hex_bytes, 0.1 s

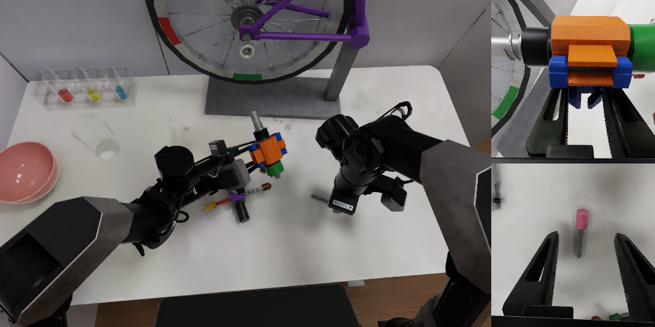R 206 642 211, 6 100 -3, -39 0 -92, 46. L 24 545 278, 83 14 54, 37 57 -73, 30. Camera 696, 0 91 42, 100 0 0

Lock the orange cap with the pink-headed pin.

80B80B7F18017ED80287A800800800800800800FFF
